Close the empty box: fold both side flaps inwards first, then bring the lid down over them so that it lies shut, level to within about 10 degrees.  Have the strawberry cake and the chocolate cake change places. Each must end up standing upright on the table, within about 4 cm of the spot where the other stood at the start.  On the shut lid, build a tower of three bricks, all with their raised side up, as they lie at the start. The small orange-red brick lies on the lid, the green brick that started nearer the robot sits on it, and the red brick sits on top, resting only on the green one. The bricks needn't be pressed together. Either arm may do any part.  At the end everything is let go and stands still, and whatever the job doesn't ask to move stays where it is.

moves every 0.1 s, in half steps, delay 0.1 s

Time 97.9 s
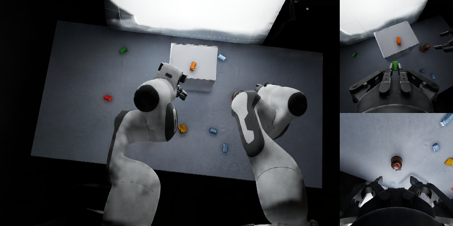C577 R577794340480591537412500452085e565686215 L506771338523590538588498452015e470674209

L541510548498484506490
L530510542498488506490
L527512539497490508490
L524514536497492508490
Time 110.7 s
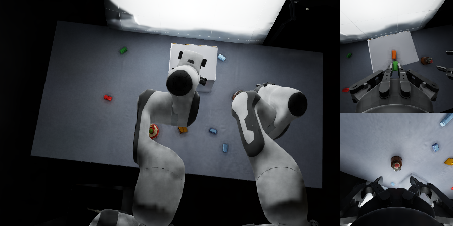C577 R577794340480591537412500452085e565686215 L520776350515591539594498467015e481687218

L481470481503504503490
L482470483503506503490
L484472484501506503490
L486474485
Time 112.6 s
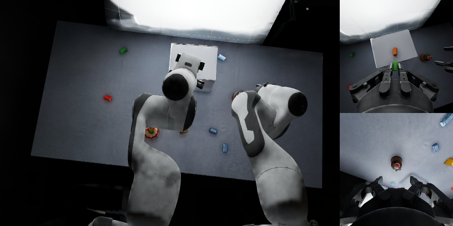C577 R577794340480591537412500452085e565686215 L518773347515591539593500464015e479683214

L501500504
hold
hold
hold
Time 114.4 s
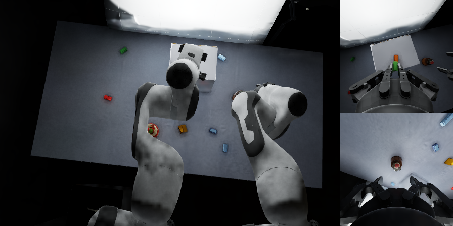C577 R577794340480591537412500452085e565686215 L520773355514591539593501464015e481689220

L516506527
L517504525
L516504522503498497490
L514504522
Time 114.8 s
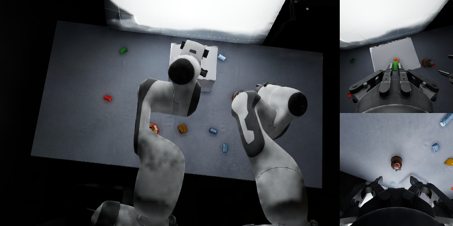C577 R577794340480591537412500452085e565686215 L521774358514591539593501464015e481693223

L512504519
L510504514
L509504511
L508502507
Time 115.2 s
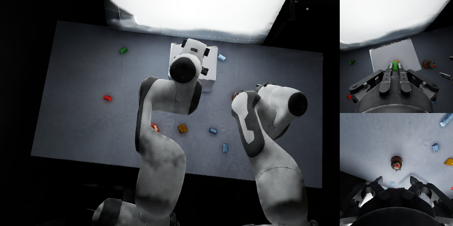C577 R577794340480591537412500452085e565686215 L522775360514591540593502464015e482694224

L509500505
L509500505
L507500505
L507500505
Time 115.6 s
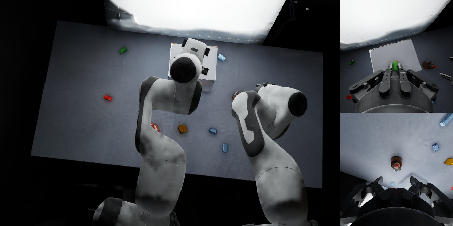C577 R577794340480591537412500452085e565686215 L522775360514591540593501464015e482695224

L503500503
hold
hold
hold
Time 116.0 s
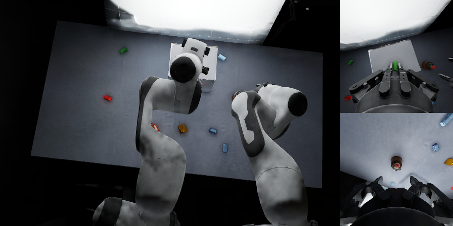C577 R577794340480591537412500452085e565686215 L522775361515591540594500465015e482695225

L501502503
L502506505500500500490
L501508504
L501510503
L500510500497500501490
L500508500
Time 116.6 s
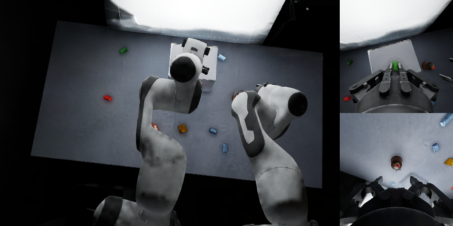C577 R577794340480591537412500452085e565686215 L523776361515591539594500465015e482696225

L500506500
L499506497
L499504497
L499504497
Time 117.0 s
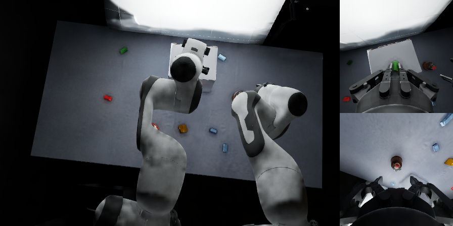C577 R577794340480591537412500452085e565686215 L523777361515591539594500465015e482697225

L499504497
L499504497
L499504497
L499504497
L499504497
L499504497
L499504497
L499504497
L499504497
L499504497
L499504497
L499504497
L499502497499500502526
L499500497499500502526
L499500497500500500526
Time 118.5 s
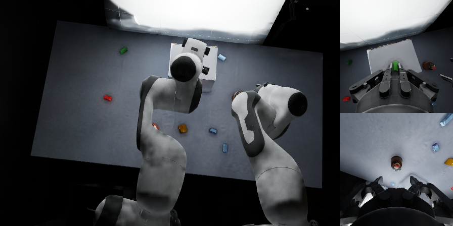C577 R577794340480591537412500452085e565686215 L523777361515591538594500465020e482697226

L499492502502500501518
L501482504503500499509
L501474504
L501454504
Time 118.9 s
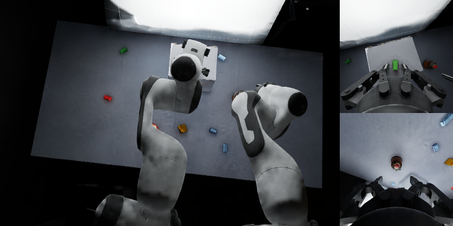C577 R577794340480591537412500452085e565686215 L522779360514592537594500465042e482697226

L501436504
L487420502504506499500
L470408496504512499500
L441426488504524501500
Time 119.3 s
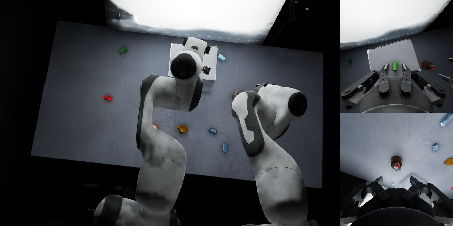C577 R577794340480591537412500452085e565686215 L523775361515592537593499464042e481696226

L418448480502536501500
L406480472502542501500
L406500465501546498500
L413510459501546496500
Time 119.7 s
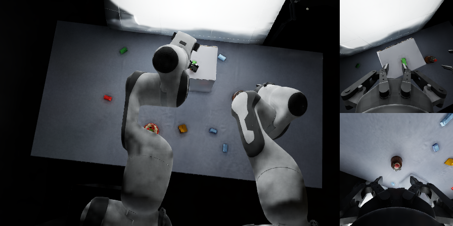C577 R577794340480591537412500452085e565686215 L511770362519592535587501451042e475692226

L420512457503548497500
L422512456503548497500
L422510456505548498500
L421510458503548497500
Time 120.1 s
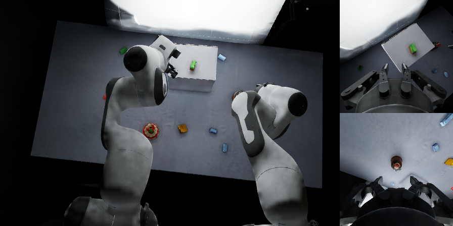C577 R577794340480591537412500452085e565686215 L498776359527592529575499434042e466689227

L421508458503548497500
L423508461505548498500
L422510462505546498500
L424510463505546498500
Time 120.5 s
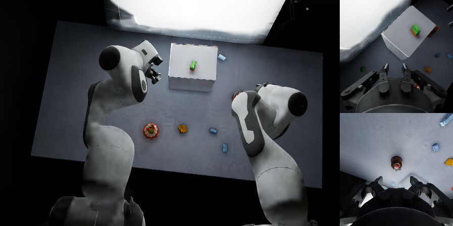C577 R577794340480591537412500452085e565686215 L484781356533592522558498419042e458688229

L426512464505546498500
L425514466505546498500
L426516470505546498500
L424520474505546498500
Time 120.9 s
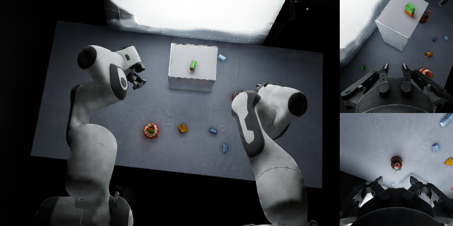C577 R577794340480591537412500452085e565686215 L471785352538592514540497408042e451689230

L425524478507548498500
L425526485507548498500
L423526490507548498500
L422526492506548500500
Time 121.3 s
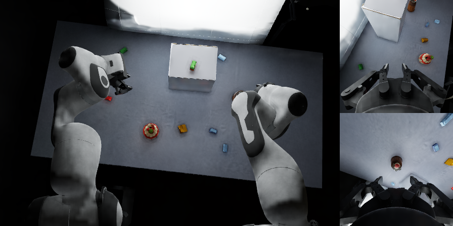C577 R577794340480591537412500452085e565686215 L459790347542591506519497402042e445690232

L419528495506548502500
L417528495506548502500
L417530496506548502500
L417530496506548502500
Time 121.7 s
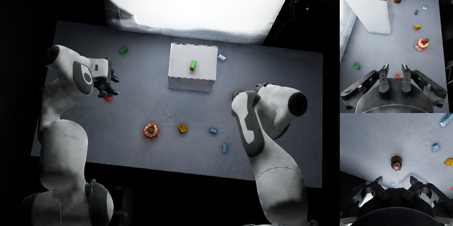C577 R577794340480591537412500452085e565686215 L447795344544590497498497400042e438696235

L417532496505548504500
L429544499507546505500
L439554498507542505500
L472566501505530504500
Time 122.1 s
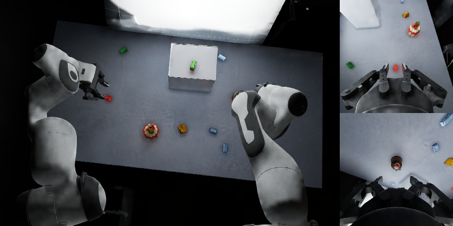C577 R577794340480591537412500452085e565686215 L434802341543590489478498402042e433702238

L495570502505520504500
L509556505505514504500
L509548510507510505500
L505538517509508505500
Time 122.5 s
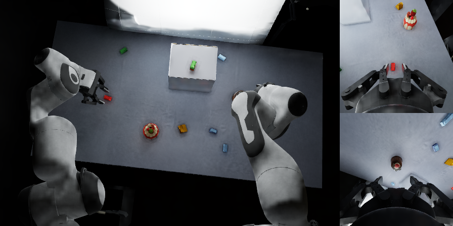C577 R577794340480591537412500452085e565686215 L433812339543589484470497405042e431709241

L500532519508506507500
L498526518508506507500
L497520520510506508500
L495516520510506508500
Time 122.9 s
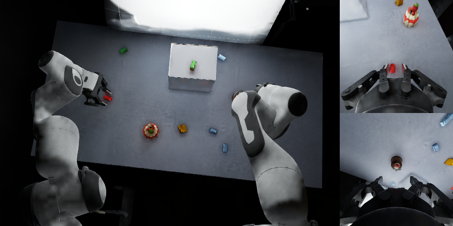C577 R577794340480591537412500452085e565686215 L434818338543589483470497405042e431711242

L495516520510506508500
L495516520510506508500
L495518520510506508500
L495516520509506505500
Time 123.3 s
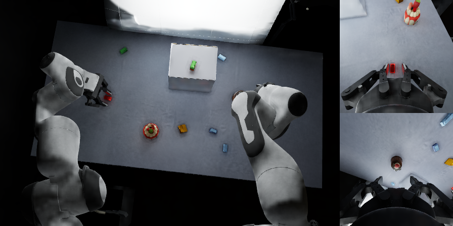C577 R577794340480591537412500452085e565686215 L434820338543589484470497405042e431713243

L496510518509506505500
L495504520509506505500
L495498520509506505500
L495496520511504506500
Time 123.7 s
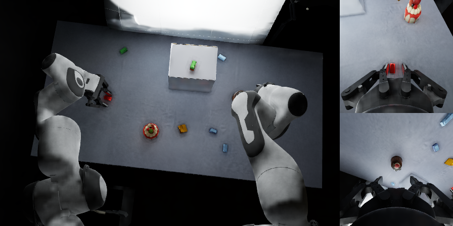C577 R577794340480591537412500452085e565686215 L434822338543589483469497405042e431714243

L496496518509504505500
L497496514506504506500
L497496508504504506500
L499498504
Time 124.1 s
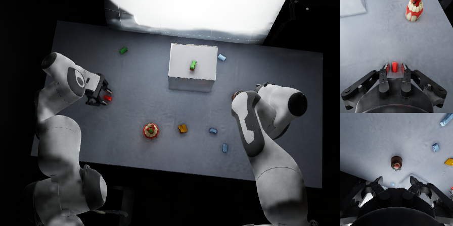C577 R577794340480591537412500452085e565686215 L434822340541590486468499405042e431714243

hold
hold
L501498496
L501498496
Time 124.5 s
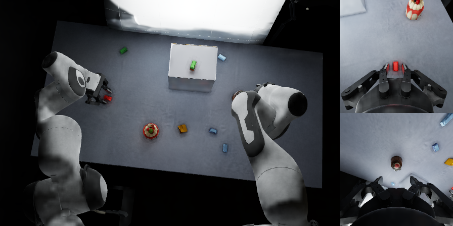C577 R577794340480591537412500452085e565686215 L433822341540591486467500406042e431714243

L499498496
L499498496
L498498495
L498498495
L498498495
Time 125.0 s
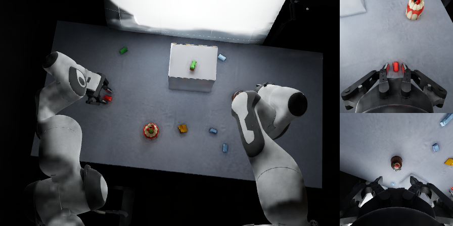C577 R577794340480591537412500452085e565686215 L434822341540591486467500406042e431714243

L499498496
L501498496
L501498496
hold
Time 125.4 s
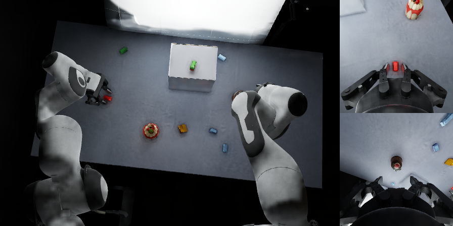C577 R577794340480591537412500452085e565686215 L433822341540591486467500406042e431714243

hold
hold
hold
hold
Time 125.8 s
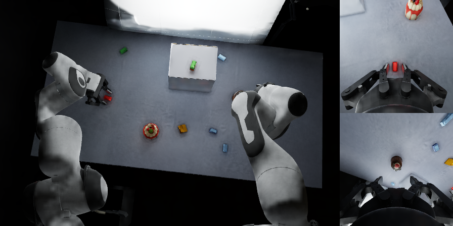C577 R577794340480591537412500452085e565686215 L433822341540591486467500406042e432713243

L502500501501500498460
L502500501501500498460
L502500501501500498461
L501500503501500498470
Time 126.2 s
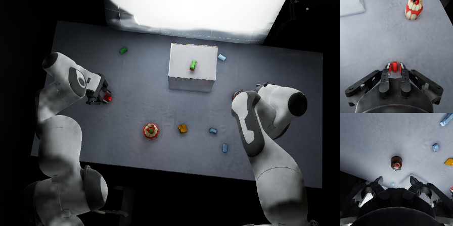C577 R577794340480591537412500452085e565686215 L433822340540591486467500406025e432713243

L501500503501500498479
L501500503501500498485
L501500503501500498484
L501500503501500498484
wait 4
L506472502
L508444503
L527424503500488500490
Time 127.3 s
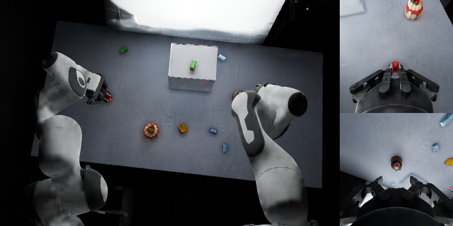C577 R577794340480591537412500452085e565686215 L433821341540591486467500406015e432712243

L542412500498476499490
L561416494496466499490
L573428489496460501490
L580438488496456501490
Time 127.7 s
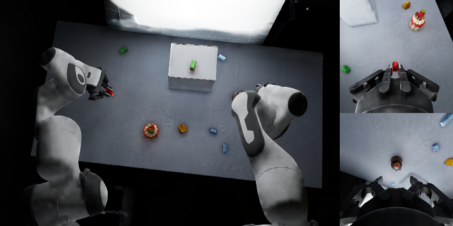C577 R577794340480591537412500452085e565686215 L438810344542590492476502403015e434706240

L583444486495454502490
L581444486495452502490
L579444487495452502490
L577442486495452502490
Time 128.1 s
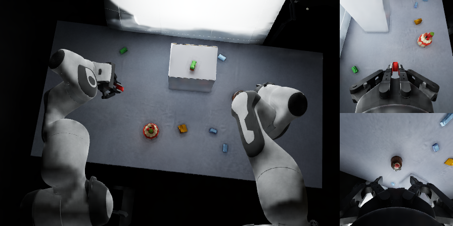C577 R577794340480591537412500452085e565686215 L451801345543590500497502400015e439696236

L574442488496452501490
L574442488496452501490
L572442489496452501490
L572442489497452503490
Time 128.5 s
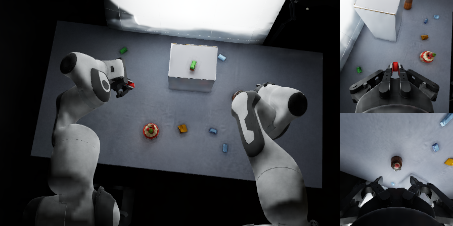C577 R577794340480591537412500452085e565686215 L463793346543590509518501402015e445689231

L571442491497452503490
L571442491497452503490
L571442491496452501490
L571446491497452501490
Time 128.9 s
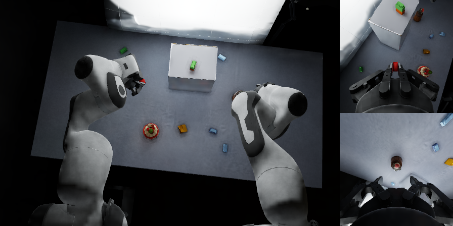C577 R577794340480591537412500452085e565686215 L474784347539590518539501408015e450683226

L570448493497450501490
L572452493497450501490
L574456494497452503490
L573462496496452505490
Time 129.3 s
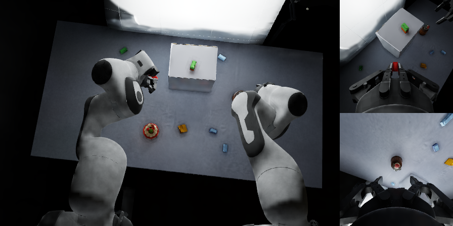C577 R577794340480591537412500452085e565686215 L487776347536590526559500419015e456679221

L575468496496452505490
L577476499497452503490
L578480502499450504490
L552488501499464504490
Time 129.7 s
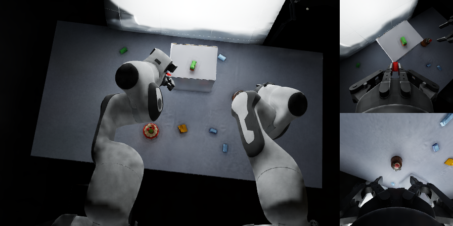C577 R577794340480591537412500452085e565686215 L499771347529590532576498435015e463678218

L547494504501466504490
L542498508501468504490
L540502512500468506490
L531504513500478506490
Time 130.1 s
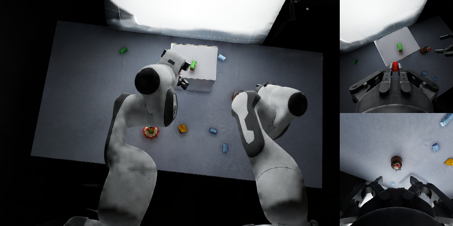C577 R577794340480591537412500452085e565686215 L508769347524590535585498447015e468678216

L531506515501480504490
L527506520501482504490
L524506523502482505490
L524506523502484505490
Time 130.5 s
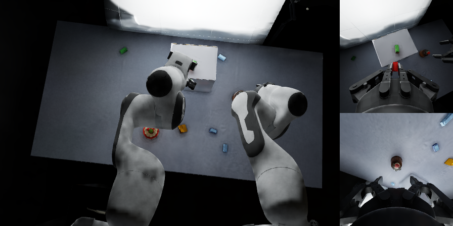C577 R577794340480591537412500452085e565686215 L513769346521591536589497455015e471679215

L524506523502484505490
L523506521502486505490
L522504522502486507490
L523504521502486507490
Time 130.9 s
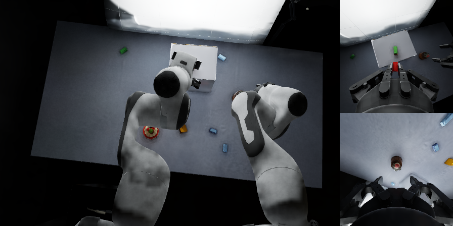C577 R577794340480591537412500452085e565686215 L516769346519591537591497460015e473680215

L516504520502490507490
L511504518502492505490
L505504517502494505490
L500504517502494505490
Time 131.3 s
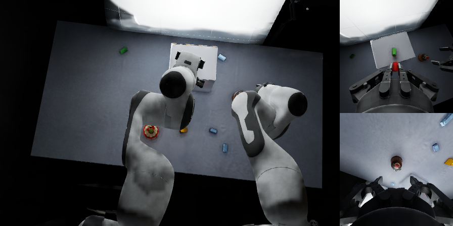C577 R577794340480591537412500452085e565686215 L518769347518591538593498462015e475681215

L500504517502496505490
L501504515502496505490
L504504514501496504490
L505504510
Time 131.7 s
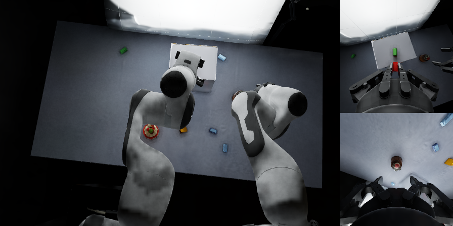C577 R577794340480591537412500452085e565686215 L518769348516591539593499464015e475681216

L502502505
hold
hold
L497498497
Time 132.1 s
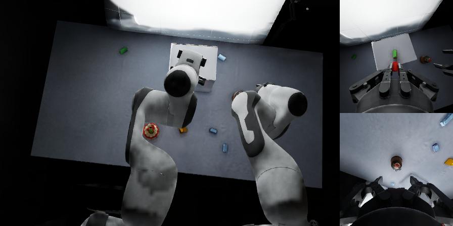C577 R577794340480591537412500452085e565686215 L519770349515590540594500465015e477683216

L498498495
L498500495
L499500496
L499500496
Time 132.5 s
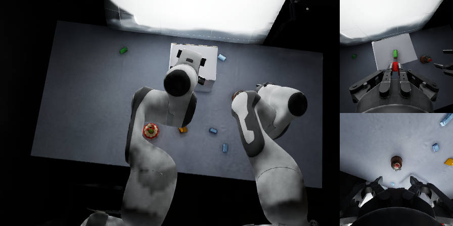C577 R577794340480591537412500452085e565686215 L518770349515591540594500465015e477683216

hold
hold
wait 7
L508498520
L513500536
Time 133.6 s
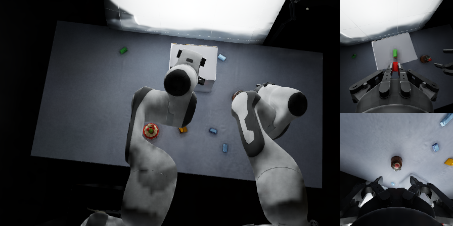C577 R577794340480591537412500452085e565686215 L518770349515591539594500465015e477683217

L515502543
L518510553
L520518553
L520522551
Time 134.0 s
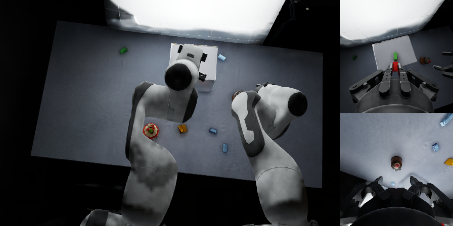C577 R577794340480591537412500452085e565686215 L519768353515591539593500465015e477685219

L519520543
L519518538
L517516536
L517514536
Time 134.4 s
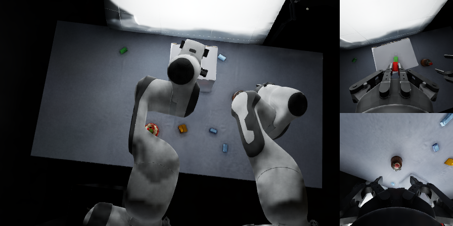C577 R577794340480591537412500452085e565686215 L521770357514591539593501464015e478689222

L516514533
L515516531
L514516528503500497490
L514516522
